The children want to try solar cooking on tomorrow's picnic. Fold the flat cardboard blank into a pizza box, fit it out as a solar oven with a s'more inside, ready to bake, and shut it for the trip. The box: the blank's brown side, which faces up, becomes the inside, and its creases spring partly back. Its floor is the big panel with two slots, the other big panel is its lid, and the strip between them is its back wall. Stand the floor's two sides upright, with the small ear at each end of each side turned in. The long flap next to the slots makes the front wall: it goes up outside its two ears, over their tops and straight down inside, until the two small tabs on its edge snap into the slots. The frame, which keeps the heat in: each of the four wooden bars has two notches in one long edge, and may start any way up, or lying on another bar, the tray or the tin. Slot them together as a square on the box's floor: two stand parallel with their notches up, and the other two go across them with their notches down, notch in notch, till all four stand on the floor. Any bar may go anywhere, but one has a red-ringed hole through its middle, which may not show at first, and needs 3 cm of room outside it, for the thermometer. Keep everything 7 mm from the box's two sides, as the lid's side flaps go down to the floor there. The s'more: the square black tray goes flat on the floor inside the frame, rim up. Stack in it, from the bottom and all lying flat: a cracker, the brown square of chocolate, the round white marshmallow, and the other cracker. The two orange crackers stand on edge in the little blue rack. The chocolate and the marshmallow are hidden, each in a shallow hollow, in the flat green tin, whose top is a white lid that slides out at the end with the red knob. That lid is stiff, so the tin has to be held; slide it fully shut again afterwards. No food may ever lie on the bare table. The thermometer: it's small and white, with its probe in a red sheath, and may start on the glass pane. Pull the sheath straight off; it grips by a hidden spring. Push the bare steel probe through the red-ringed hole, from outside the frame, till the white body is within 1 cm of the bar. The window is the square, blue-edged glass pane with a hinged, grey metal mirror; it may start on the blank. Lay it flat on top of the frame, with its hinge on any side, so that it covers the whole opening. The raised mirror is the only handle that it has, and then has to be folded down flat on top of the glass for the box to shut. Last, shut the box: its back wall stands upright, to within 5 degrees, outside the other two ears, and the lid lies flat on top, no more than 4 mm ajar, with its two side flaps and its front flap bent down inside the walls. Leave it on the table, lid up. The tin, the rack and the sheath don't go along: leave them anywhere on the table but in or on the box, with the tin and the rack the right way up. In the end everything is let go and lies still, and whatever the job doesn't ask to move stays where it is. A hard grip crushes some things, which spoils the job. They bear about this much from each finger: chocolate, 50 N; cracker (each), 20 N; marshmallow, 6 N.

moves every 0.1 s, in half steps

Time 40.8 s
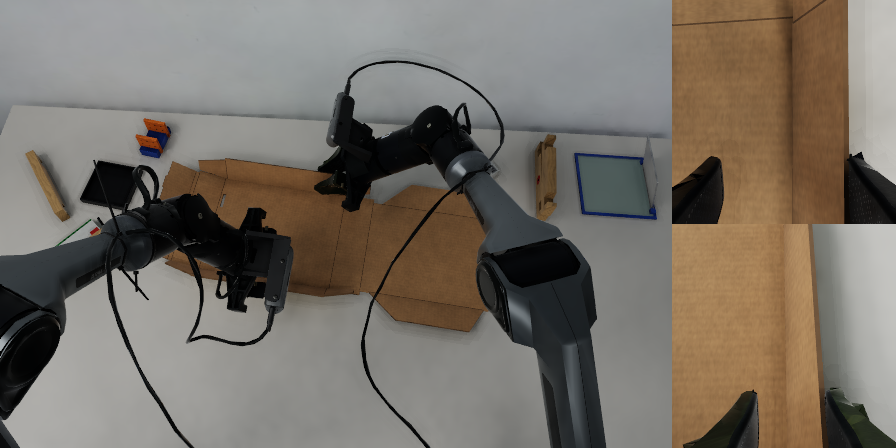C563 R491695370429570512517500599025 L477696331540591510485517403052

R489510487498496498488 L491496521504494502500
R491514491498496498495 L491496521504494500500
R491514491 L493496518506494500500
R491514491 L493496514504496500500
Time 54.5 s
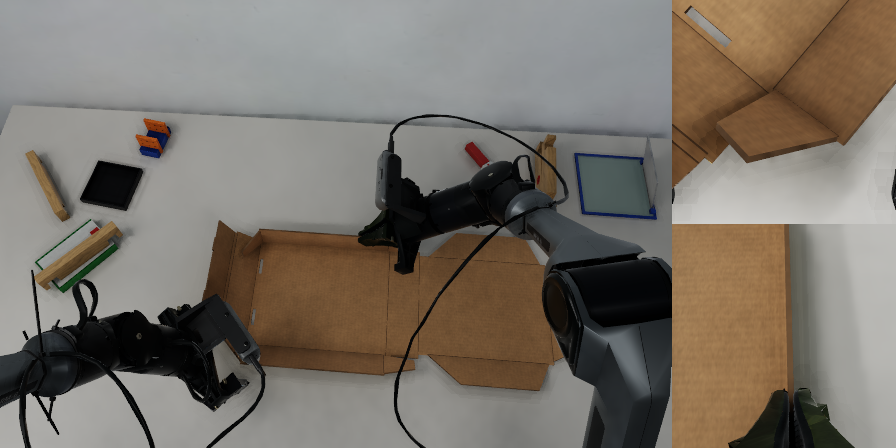C563 R508696344429570505508501600003 L459700301533593516559493420094

L516502525504462504500
L517500543508474495500
L518494555507484488500
L516488555503488484500
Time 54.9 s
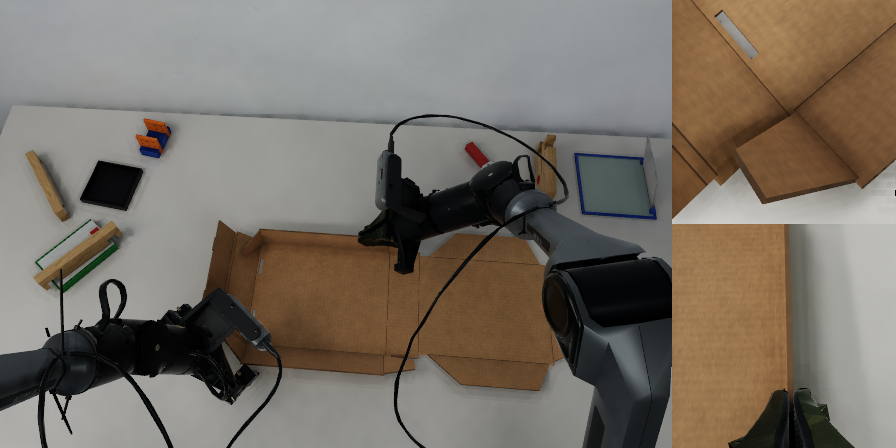C563 R508696345429570505509501600003 L460702304529593521572494431098

L511486543503492488500
L510486537501494486500
L510484537501494482500
R500500496 L511482539503496482500
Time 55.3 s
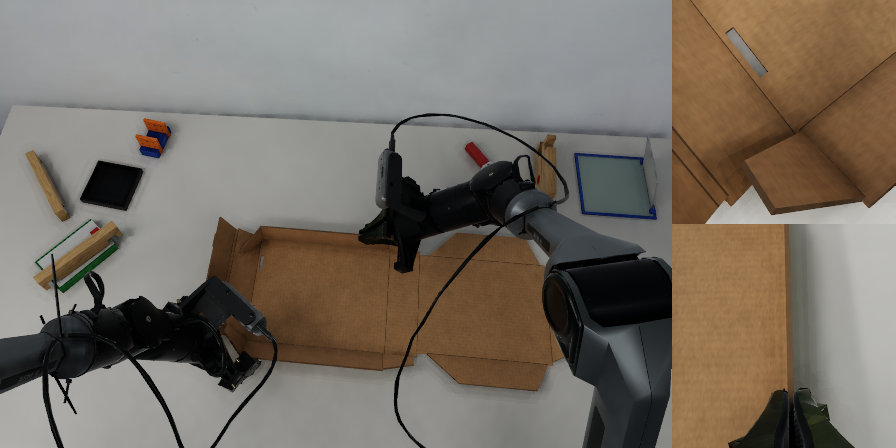C563 R508696345429570506510501600003 L460702307535592519572487432098

R498500494 L511480541503498486500
R498500494 L509482542503500490500
R500500494 L509482540501502492500
R500500494 L506484538501502492500
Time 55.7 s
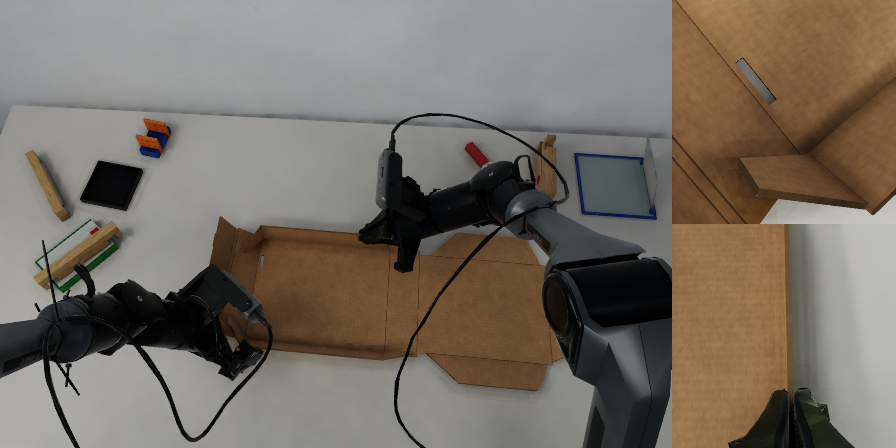C563 R508696345429570506510501599003 L461701310539590518571483431098

R500500496 L506486534502500494500
R500500496 L504486528
R500500496 L504488524
R500500496 L501488522
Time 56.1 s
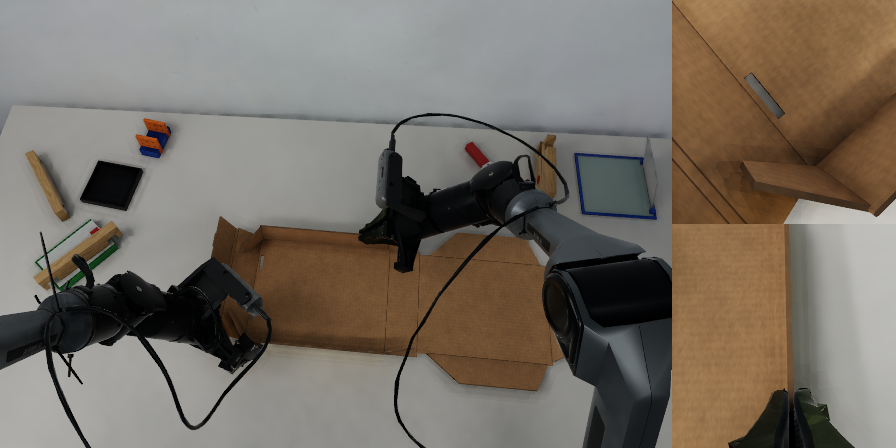C563 R508696345429570507510501599003 L461701312540590516570481431098

R498500496 L501488522
R498500496 L501488520
R500500496 L501488520
L501490516
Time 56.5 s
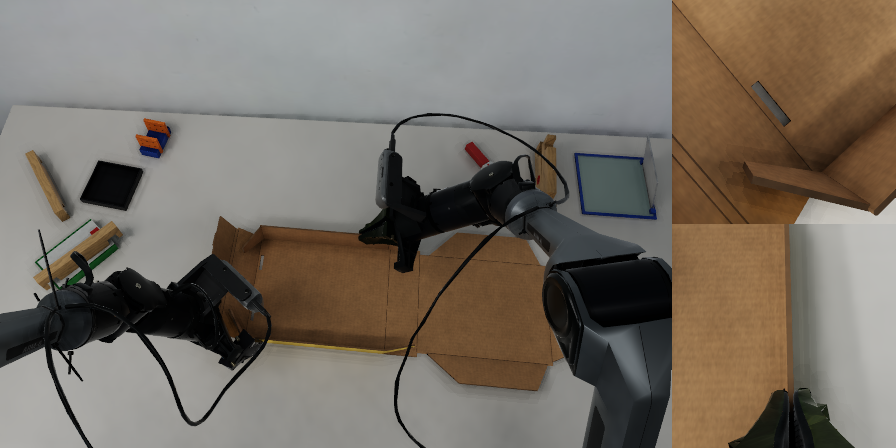C563 R508696345429570506510501599003 L461700313541590517570482431098

L503492512
L501494508
L500496504
L500498504
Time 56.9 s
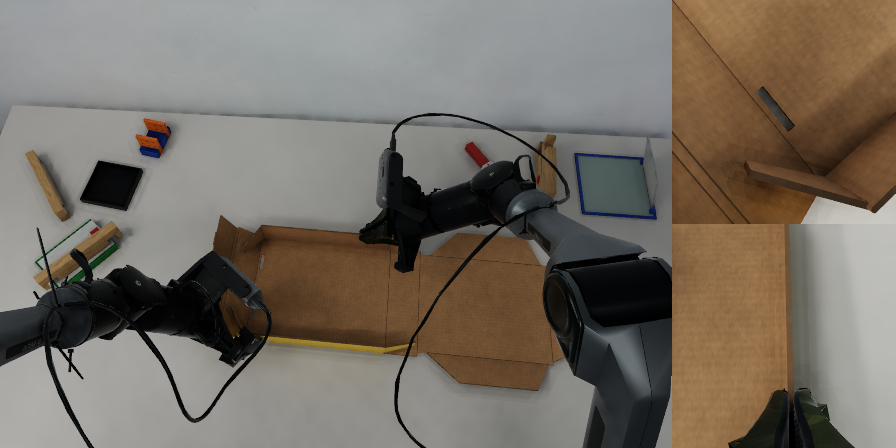C563 R508696345429570507510501599003 L462699314541589518570482431098

hold
L512494501508510505489
L522490499515522513489
L526486498525526520490
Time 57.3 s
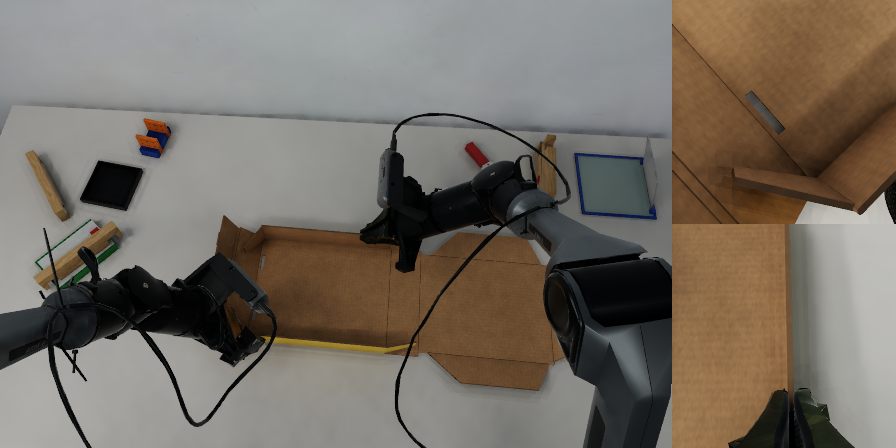C563 R508696345429570507510500600003 L464699314539590518566486427087

L528480502534524524495
L528478500538518526500
L522482501532512522500
L524480504531510516500
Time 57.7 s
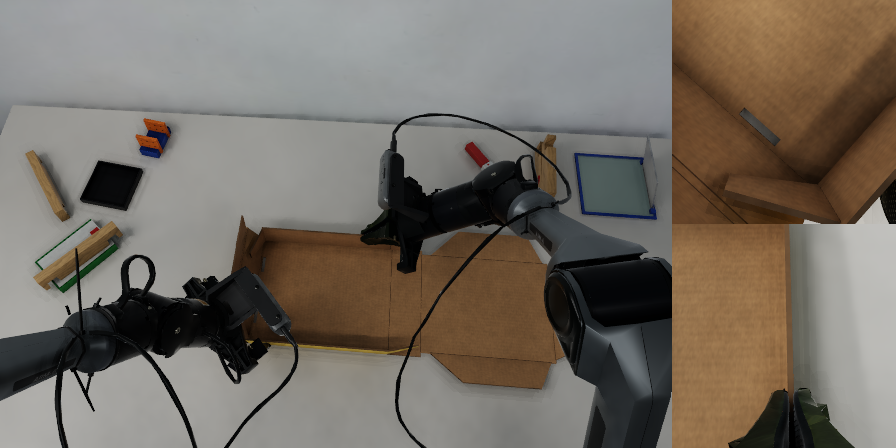C563 R509696345429570506508500600003 L466697313527592528560507420084

L524482502529510514500
L524480504527506508500
L528478502531504512500
L536478500527506508500
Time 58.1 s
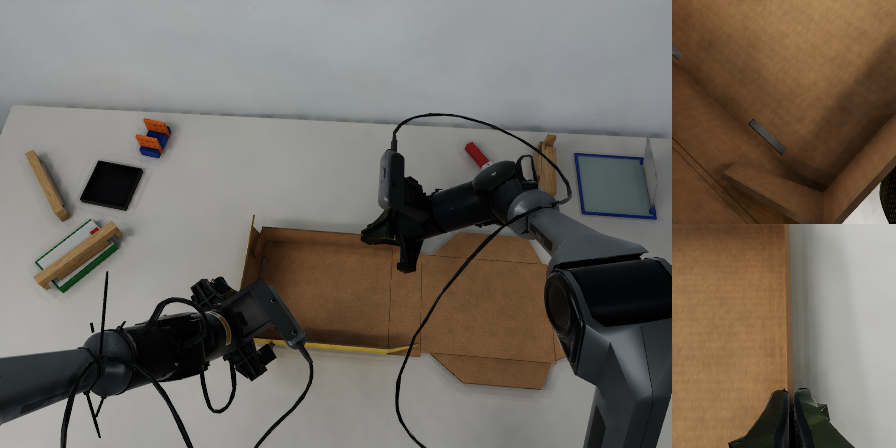C563 R509696345429570506509500600003 L468695313518589541557525422084

L540480497522508507500
L538486498516510505500
L530492496510510503500
L526500496502510500500
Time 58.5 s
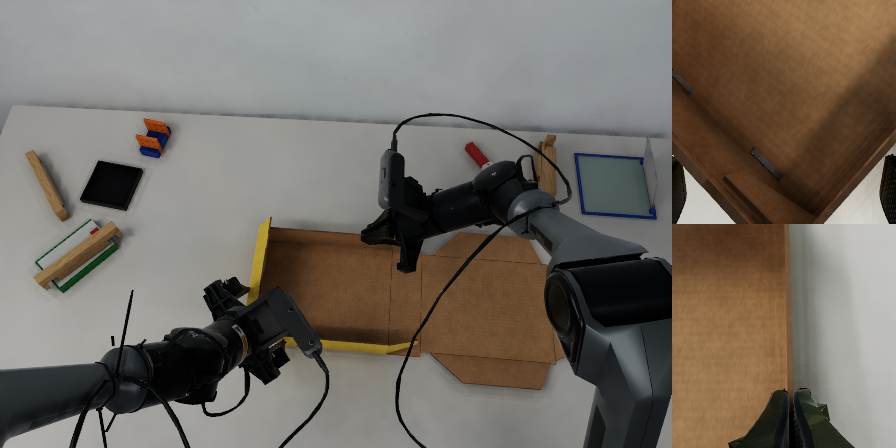C563 R509696345429570506509500600003 L472693313517586548555532423084

L524504496496510496500
L528506494492512495500
L532508492489512491500
L530506492491512493500
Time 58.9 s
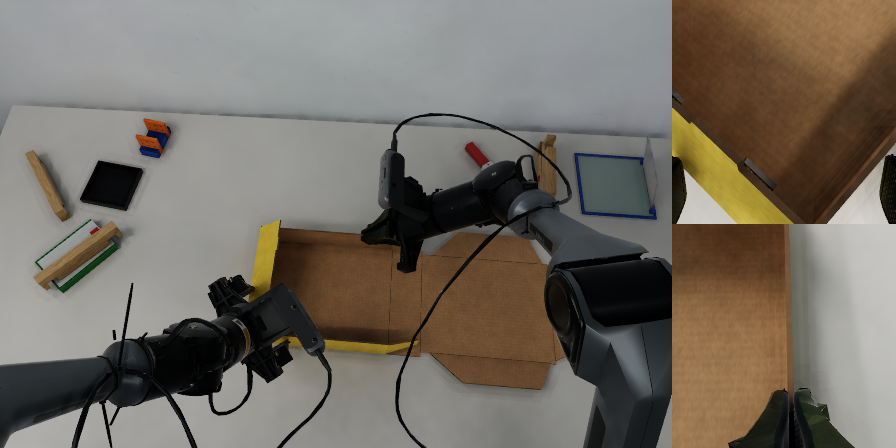C563 R509696345429570506509500600003 L474693314519587545554529421084

L524506492494510494500
L520504493496508496500
L520504493498508496500
L518504493500508496500
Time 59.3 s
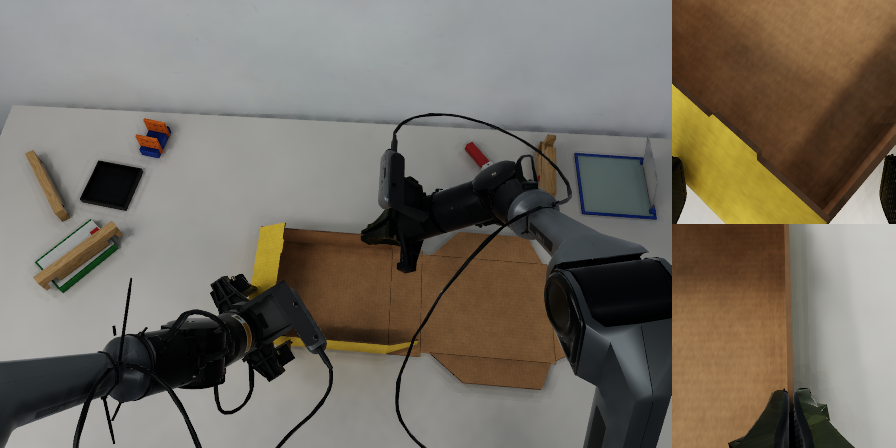C563 R509696345429570506509500600003 L475693314520588543554527420084

L518504493500508496500
L514504493500506498500
L510504493500506498500
L510504493
